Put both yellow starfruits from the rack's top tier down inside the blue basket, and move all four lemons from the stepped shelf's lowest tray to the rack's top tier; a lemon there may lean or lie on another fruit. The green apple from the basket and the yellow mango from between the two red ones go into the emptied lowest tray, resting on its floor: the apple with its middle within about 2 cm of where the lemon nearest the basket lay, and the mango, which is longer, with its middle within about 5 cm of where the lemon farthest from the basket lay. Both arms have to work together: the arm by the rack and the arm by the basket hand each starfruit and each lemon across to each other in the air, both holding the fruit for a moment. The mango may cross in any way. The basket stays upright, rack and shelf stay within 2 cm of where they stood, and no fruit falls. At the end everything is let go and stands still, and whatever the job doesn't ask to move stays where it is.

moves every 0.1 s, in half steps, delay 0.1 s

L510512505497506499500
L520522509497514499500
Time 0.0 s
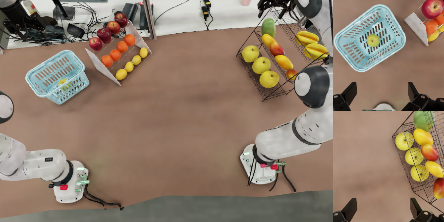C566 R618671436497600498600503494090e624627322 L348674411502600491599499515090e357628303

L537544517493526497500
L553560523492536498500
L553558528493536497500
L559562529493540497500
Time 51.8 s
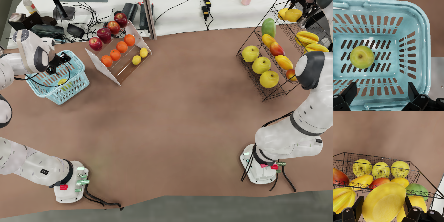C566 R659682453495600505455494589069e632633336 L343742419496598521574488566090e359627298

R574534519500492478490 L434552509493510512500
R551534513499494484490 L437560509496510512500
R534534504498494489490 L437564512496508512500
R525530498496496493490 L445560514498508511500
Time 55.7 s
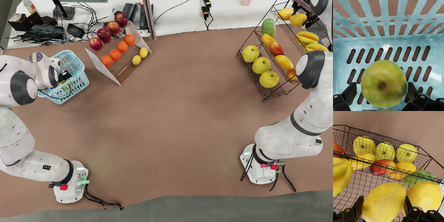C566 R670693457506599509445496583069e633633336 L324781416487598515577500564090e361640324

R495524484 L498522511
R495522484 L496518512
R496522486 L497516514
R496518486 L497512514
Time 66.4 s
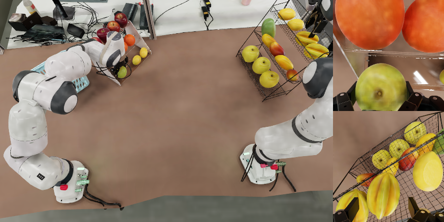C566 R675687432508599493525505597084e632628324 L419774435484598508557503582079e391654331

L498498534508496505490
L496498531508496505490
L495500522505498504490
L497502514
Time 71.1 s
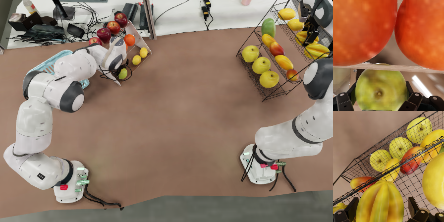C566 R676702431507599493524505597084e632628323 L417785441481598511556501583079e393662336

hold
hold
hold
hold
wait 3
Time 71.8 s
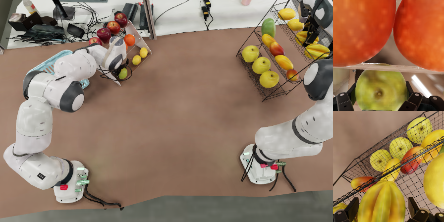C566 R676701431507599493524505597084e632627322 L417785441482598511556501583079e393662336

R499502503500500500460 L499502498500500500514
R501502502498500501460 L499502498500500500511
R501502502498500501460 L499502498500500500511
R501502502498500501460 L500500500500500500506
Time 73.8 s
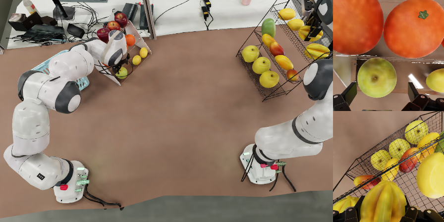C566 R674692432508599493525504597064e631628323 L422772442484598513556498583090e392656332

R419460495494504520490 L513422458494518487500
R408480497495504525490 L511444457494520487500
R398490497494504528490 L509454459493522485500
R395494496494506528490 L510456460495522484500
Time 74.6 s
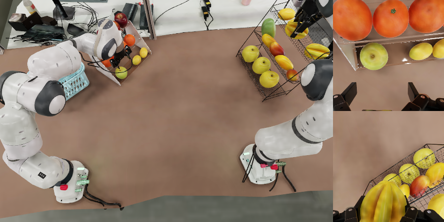C566 R651687431489599489527514595064e630628324 L430753437501599513569489571090e385645325

R387488487492506531490 L516450469503524482500
R387490487492506531490 L517450468503524482500
R387490487492506531490 L517450468503524482500
R387490487491506530490 L517450468505522482500
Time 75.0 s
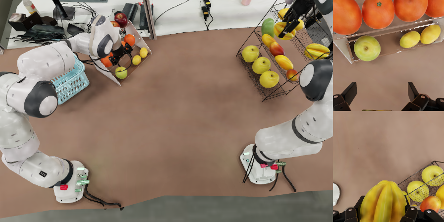C566 R636687430476596486527521594064e629628324 L435745435513598513575482563090e381641322

R386492485489506531490 L517450470505522482500
R387492483489506531490 L517452468505522482500
R387490483489506531490 L517452468508522483500
R388490481489506531490 L517452470508522483500
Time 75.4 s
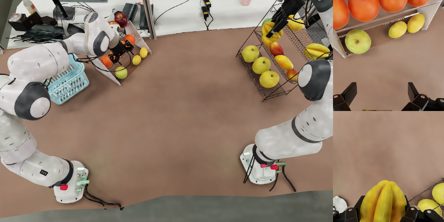C566 R620687430464591482527528592064e628628325 L439737433524596514579473554090e378638318

R388488481487506532490 L516452469508522483500
R388486481487506532490 L516450469508522483500
R389486483486508533490 L517450470508522483500
R389486483486508533490 L517452470511522484500
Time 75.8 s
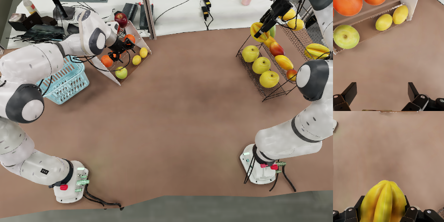C566 R605687429452585479525537589064e627629326 L444729430534593514581463545090e376635315

R389486483486508533490 L517452470511522484500
R389484483486506533490 L517454470511520484500
R389484483486506533490 L517454470511520484500
R390484485486508533490 L517454470511520484500
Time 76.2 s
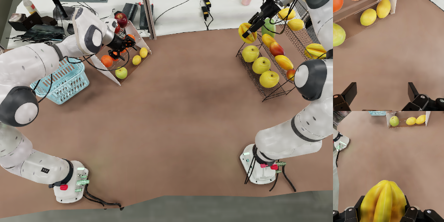C566 R590686428440576474522547586064e626629327 L449721428545588515581453534090e374633311

R390484488486508533490 L517454470512520485500
R391484489484508531490 L517456470512520485500
R392484491486510530490 L517456470514518484500
R391482494484510531490 L516456469513518482500
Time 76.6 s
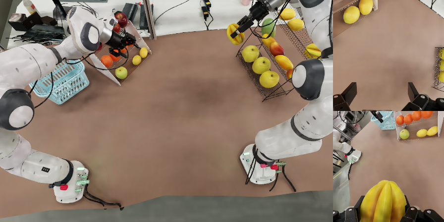C566 R575686426429564470517556581064e625630329 L453713426554582515579443523090e373631308

R393482493484510531490 L516458469513518482500
R393482493484510531490 L516458469514518484500
R394482494484510531490 L516458469514518484500
R394482494483510532490 L516458469514518484500
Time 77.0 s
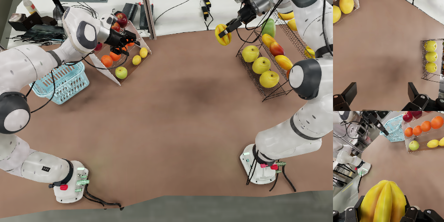C566 R559685425421551468511565576064e623630331 L458706424564575516574434512090e372630305

R396480493483510532490 L514458467514518484500
R396480493482510531490 L516458466514518484500
R397480492482510531490 L515458464512520485500
R397478492482510531490 L515460464512520485500
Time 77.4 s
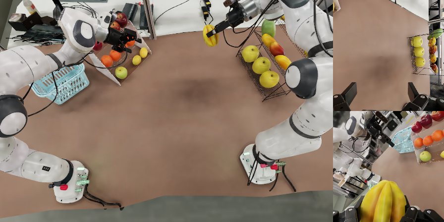C566 R544684424413537466503572569064e621632333 L462698421572568517568427501090e371629302

R399478494480510532490 L516460466514518484500
R399478494480510532490 L516460466514518484500
R400480496479510530490 L516462466515518483500
R400480496479508530490 L516462466515518483500
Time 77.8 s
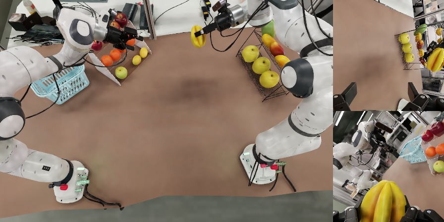C566 R529683423408521466495578562064e618633336 L466691419579560516561422490090e370628300

R400478496479508530490 L514462467515518483500
R401478497477508531490 L514462467514518484500
R402478496477510531490 L514462467514516484500
R404478498477510531490 L516462469514516481500
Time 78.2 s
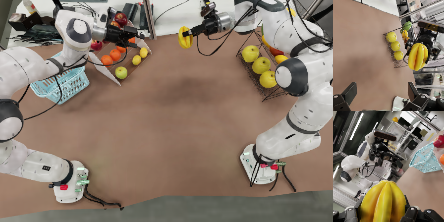C566 R513682422406504466484583553064e615636340 L470684416585551514553418479090e370627299

R405478497479510530490 L518466469515516483500
R405478497479508530490 L519472471514516484500
R406480498481508529490 L520476473512514485500
R406478498482508528490 L532490479510512489500
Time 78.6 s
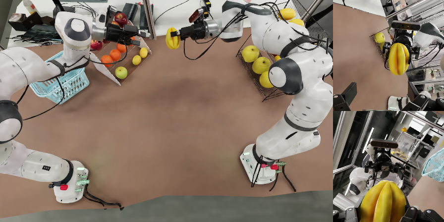C566 R498680420406487469474587543064e611639344 L474678414590542512543415470090e370627298

R410476501486508526490 L540504484506508494500
R418472503489508524490 L546514490502506496500
R443474508495508518490 L536518496
R456474509499508513490 L538522507
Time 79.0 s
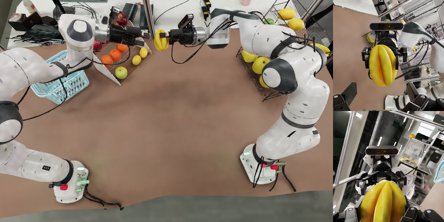C566 R485680418407475472466587535064e607642347 L479677411592538510539415465090e371627298

R467472512503508508490 L539522513
R476472511504506507490 L536520515
R483476511503506505490 L537518517
R489480509503506505490 L534516516
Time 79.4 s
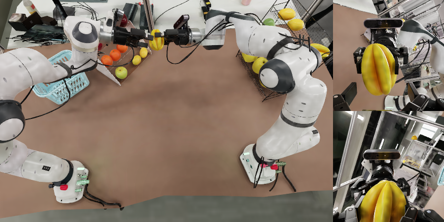C566 R481678417408473473464587535064e605643348 L483679411592538510539415465090e372628300

R493482512502506506490 L531514516
R495484510502506506490 L530514514
R495484510502506506490 L530514514
R497484509502506506490 L530514514
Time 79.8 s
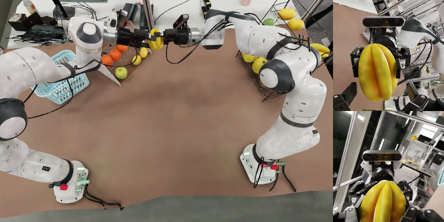C566 R480678418408473473464587535064e605643348 L486680411592538509539414465090e373629302

R495486508502504503490 L529514515
R498490504 L523512514
R499494503 L519508514
L513506513
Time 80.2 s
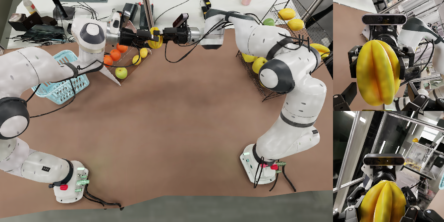C566 R479676419408471474463586536064e605643348 L489681411592538509539414465090e374629303

L512506511
L511506510
L511506510
L511506510
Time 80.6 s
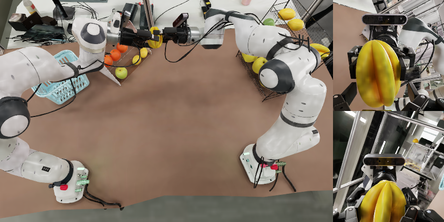C566 R479676419408471475463586536064e605643348 L489682412592538510538415465090e374630304

L507504507
L503502505
hold
hold
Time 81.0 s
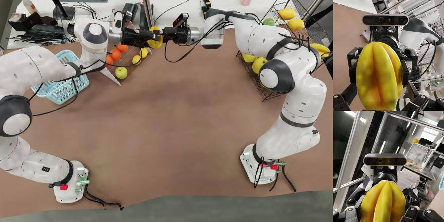C566 R479676419408471475463586536064e605643348 L490682413592537510538414465090e375630305

hold
hold
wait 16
L498502497500500500460
L498504497500500500460
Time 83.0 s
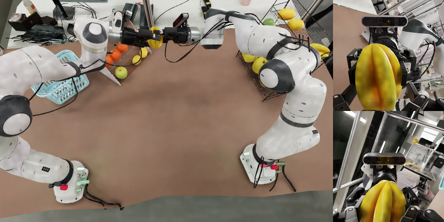C566 R479676419408471475463586536064e605643348 L490682413592537510538415465089e375630305

L499504498500500500460
L499502498500500500460
L499500498500500500460
L500500500500500500460
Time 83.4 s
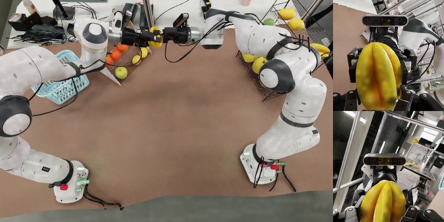C566 R479676419408471475463586536064e605643348 L490682413592537510538414465061e375630305

L500500500500502500460
L500500500500502500460
hold
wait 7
R500500500501500502526
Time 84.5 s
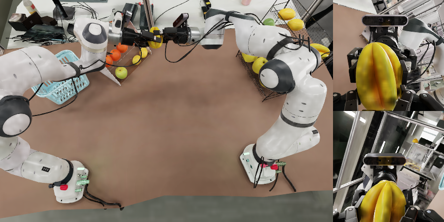C566 R479676419408471475464586536064e605643347 L490682413592537510538414465061e374630305

R500500500501500502526
R501500502501500502526
R501500502500500500519
R500502500500500500509
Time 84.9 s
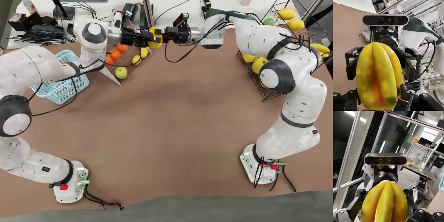C566 R480676419408471475463586536085e605643347 L490682413592537509538414465061e374630305

L504500502
L504500502
L504500502
L504500502
L504500502
L504500502
L504500502
R509504503 L492496503
R519508507 L481492503
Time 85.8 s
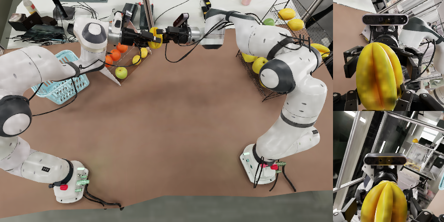C566 R480676419408471475463586536090e605643347 L490682412592537509538415464061e374630305

R548512512503500498500 L453492501499496503490
R575518513506498494500 L426490500496496505490
R570514512506498494500 L432492494496496505490
R578510507510496489500 L418506486492496510490
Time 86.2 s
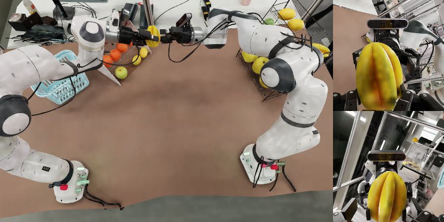C566 R485678420408472474464586537090e607643348 L486681415592538510539415464061e373630305

R582506497513494482500 L410522482488494515490
R587504491515492479500 L404532481485492517490
R594500492515490476500 L395538482483490518490
R600498493516490473500 L393540481481490519490
